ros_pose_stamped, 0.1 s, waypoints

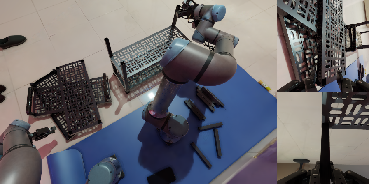R 609 -650 348, 86 3 -50, -3 100 1, 22. L 369 403 123, 3 -81 -59, -9 -59 80, 48. Camera -2 24 1003, 34 -20 -92, -51 -86 0
right_pose: {position: {x: 0.6094, y: -0.6496, z: 0.3484}, orientation: {x: -0.010, y: 0.867, z: 0.011, w: 0.498}}
right_gripper: {position: 0.0216}
left_pose: {position: {x: 0.3694, y: 0.4028, z: 0.1234}, orientation: {x: 0.891, y: -0.035, z: 0.036, w: 0.450}}
left_gripper: {position: 0.0479}

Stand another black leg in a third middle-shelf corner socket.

right_pose: {position: {x: 0.6102, y: -0.6496, z: 0.3434}, orientation: {x: -0.007, y: 0.869, z: 0.017, w: 0.494}}
right_gripper: {position: 0.0004}
left_pose: {position: {x: 0.3694, y: 0.4030, z: 0.1231}, orientation: {x: 0.891, y: -0.034, z: 0.035, w: 0.451}}
left_gripper: {position: 0.0478}
